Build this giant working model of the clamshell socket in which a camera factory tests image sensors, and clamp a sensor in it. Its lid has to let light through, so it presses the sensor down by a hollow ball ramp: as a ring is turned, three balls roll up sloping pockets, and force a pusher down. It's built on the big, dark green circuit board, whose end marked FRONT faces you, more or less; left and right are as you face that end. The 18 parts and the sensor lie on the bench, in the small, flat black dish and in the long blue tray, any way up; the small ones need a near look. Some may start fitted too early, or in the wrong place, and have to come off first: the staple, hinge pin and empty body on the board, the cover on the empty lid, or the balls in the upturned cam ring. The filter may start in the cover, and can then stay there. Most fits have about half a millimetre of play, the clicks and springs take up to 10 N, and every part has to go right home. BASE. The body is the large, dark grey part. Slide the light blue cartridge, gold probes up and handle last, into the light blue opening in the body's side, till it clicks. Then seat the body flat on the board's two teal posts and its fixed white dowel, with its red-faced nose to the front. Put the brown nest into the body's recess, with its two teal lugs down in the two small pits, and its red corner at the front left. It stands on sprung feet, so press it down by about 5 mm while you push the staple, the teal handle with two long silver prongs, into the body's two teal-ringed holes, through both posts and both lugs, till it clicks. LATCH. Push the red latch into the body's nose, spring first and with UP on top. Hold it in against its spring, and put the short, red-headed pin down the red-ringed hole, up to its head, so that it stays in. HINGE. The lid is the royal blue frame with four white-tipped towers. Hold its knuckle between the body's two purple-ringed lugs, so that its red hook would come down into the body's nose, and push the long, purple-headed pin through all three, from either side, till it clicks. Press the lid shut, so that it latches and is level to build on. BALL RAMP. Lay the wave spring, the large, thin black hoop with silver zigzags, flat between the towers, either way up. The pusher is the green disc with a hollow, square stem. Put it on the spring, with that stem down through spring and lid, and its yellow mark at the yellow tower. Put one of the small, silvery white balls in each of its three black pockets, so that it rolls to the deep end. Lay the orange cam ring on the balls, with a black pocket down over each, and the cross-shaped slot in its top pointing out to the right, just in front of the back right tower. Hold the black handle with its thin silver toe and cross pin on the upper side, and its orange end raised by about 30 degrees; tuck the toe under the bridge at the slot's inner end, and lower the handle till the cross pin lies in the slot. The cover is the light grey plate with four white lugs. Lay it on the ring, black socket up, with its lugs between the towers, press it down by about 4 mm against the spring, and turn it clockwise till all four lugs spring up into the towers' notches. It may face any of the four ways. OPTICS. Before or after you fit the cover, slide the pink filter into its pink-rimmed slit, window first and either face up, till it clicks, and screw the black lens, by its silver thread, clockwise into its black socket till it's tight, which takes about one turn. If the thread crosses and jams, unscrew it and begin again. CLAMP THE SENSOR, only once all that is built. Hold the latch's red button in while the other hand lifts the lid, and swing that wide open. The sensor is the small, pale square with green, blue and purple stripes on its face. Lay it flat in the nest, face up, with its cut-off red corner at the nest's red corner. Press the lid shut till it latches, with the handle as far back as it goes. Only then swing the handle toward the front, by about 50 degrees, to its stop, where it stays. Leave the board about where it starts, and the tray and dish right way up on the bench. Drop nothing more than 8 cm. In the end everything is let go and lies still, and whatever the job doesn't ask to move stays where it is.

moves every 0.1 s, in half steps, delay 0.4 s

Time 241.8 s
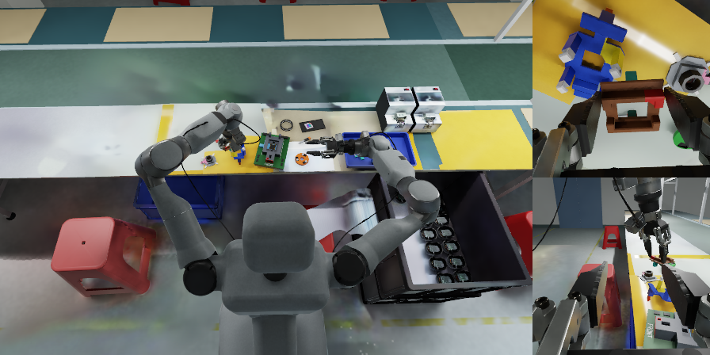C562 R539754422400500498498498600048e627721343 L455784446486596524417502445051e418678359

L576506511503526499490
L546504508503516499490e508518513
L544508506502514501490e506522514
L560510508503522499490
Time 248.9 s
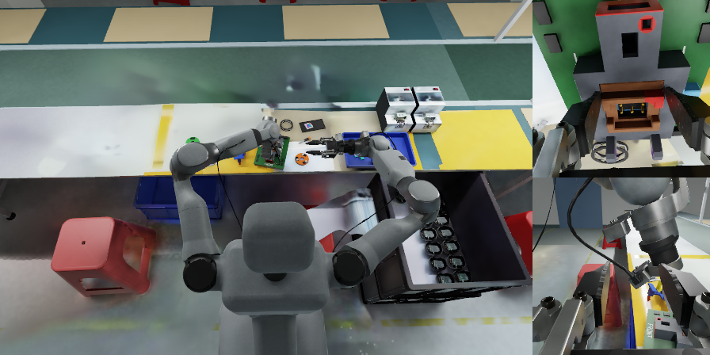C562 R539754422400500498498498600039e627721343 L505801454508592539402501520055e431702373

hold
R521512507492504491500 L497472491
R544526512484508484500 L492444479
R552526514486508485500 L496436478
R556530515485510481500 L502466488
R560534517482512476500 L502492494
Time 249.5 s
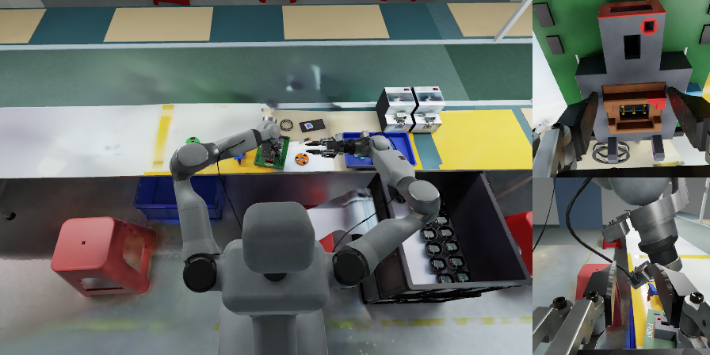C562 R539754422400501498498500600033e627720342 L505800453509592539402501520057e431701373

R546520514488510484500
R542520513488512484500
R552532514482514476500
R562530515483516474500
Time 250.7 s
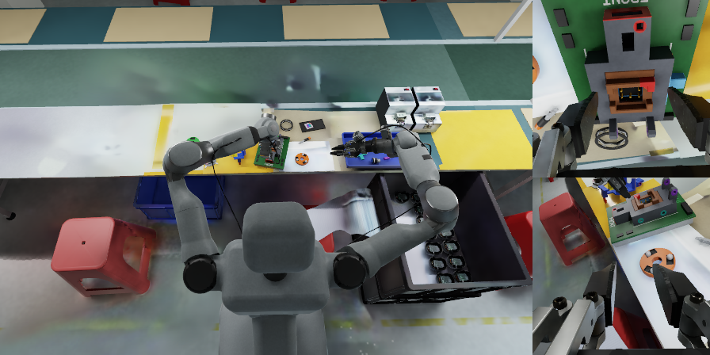C562 R573774431418554519538528588033e633710331 L504791450509592539402501520057e428696371

R549526511491522476500
R551530510489524476500
R551528510489524476500
R551528510493524477500
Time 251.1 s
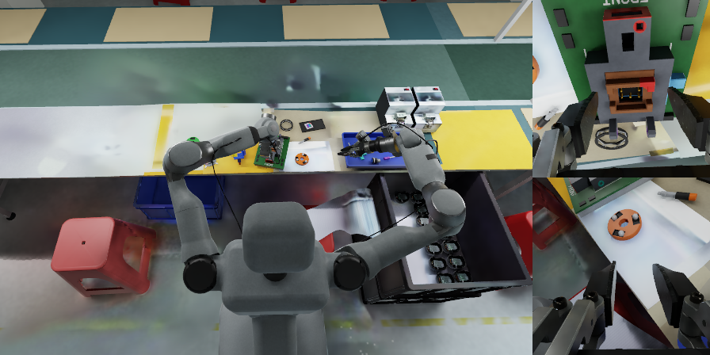C562 R583779433431568525555527579033e634707328 L504791450509592539402501520057e428696371

R553530510493524477500
R556534509492526479500e495478503
R557532514494528479500e488468511
R560534510492526479500
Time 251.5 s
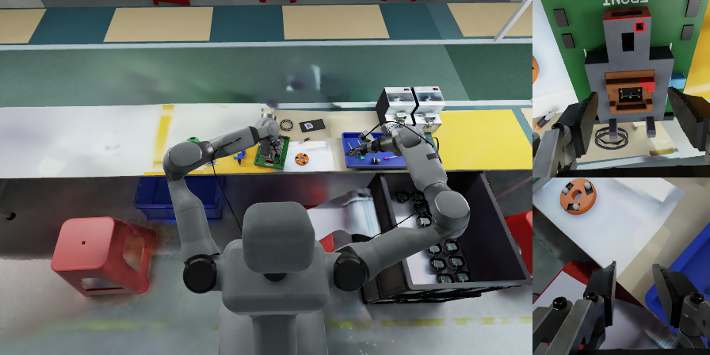C562 R594786436450581530573520566033e635705326 L504791450509592539402501520057e428696371

R552530508495522484500
R544526506496518486500
R535522503497516491500e484474516
R528516505498512493500
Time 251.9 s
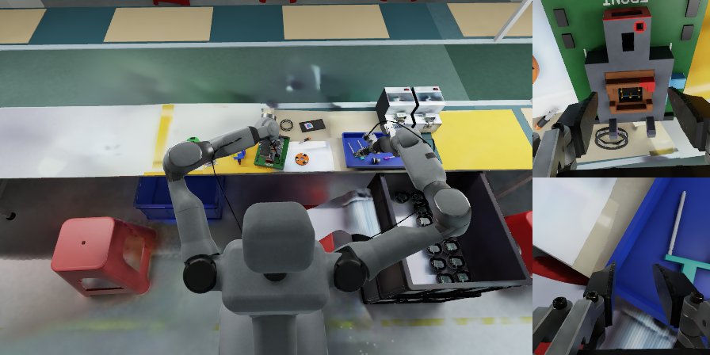C562 R606792439470589534587510548033e634701326 L504791450509592539402501520057e428696371

R527514502498508493500
R522512503499508496500
R516510501499508497500e480472517
R515510500499506497500e474464521
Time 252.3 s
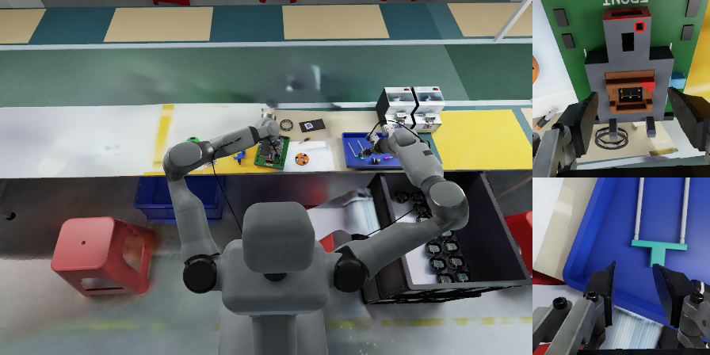C562 R614797441482592535593504536033e631695329 L504791450509592539402501520057e428696371

R523506501498504493500
R521508500499506496500
R514508502499506496500
R506506500e483480515
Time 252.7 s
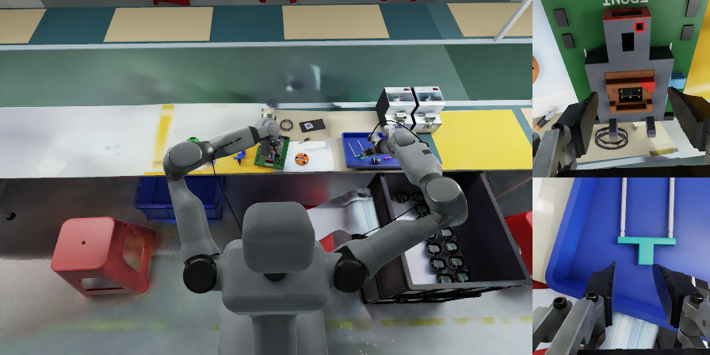C562 R617799442486593535595502531033e629693332 L504791450509592539402501520057e428696371

Re483480514
R507500498
R505502497
hold
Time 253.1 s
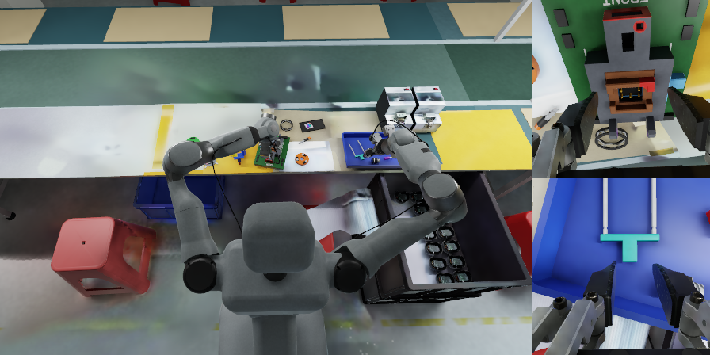C562 R619801442490593535596500528033e626690334 L504791450509592539402501520057e428696371

hold
hold
hold
hold
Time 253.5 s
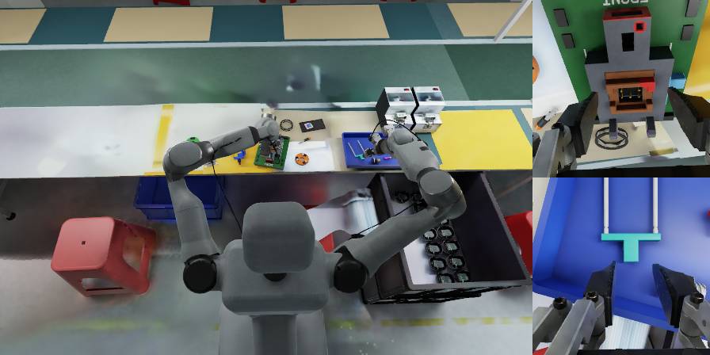C562 R620801442491593535596499528033e625689335 L504791450509592539402501520057e428696371

R496518505
R495532511
R493532508499498502500
R495524511e470490535
R497522510e465484537
R503522503
R504522499
R499516504
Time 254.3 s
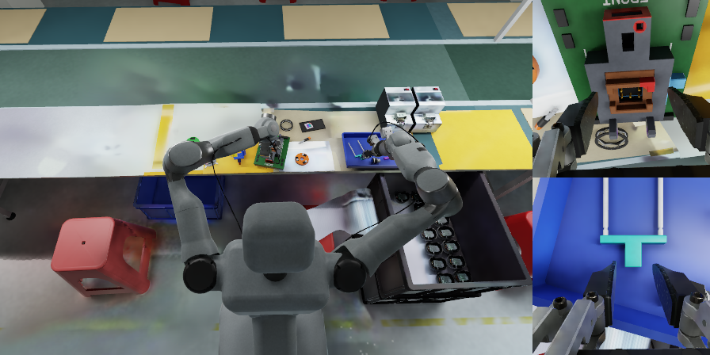C562 R619806444489593536596500528033e623690338 L504791450509592539402501520057e428696371

R498514506e478494524
R495512509e473492527
R504516501
R503512499
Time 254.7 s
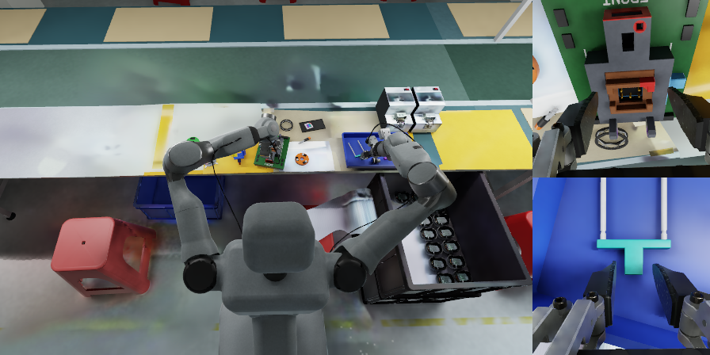C562 R619809445490593535596500528033e619689343 L504791450509592539402501520057e428696371

R500506500
hold
hold
hold
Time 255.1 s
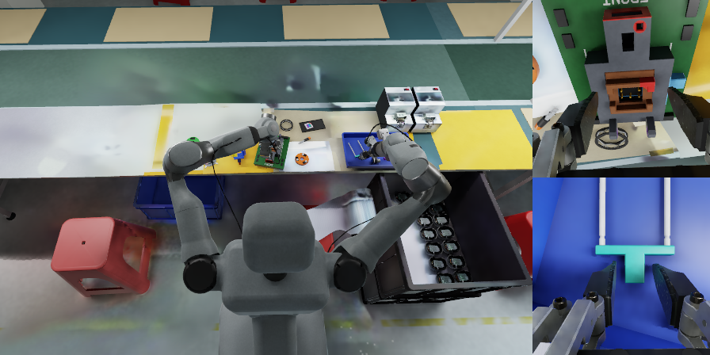C562 R619812446490593535596500529033e616689346 L504791450509592539402501520057e428696371

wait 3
R498500499500500500473 L500500500500500500489
R498500499500500500473 L500500500500500500489
R500500500500500500483 L500500500500500500493
R500498500500500500491
R500498500500500500491
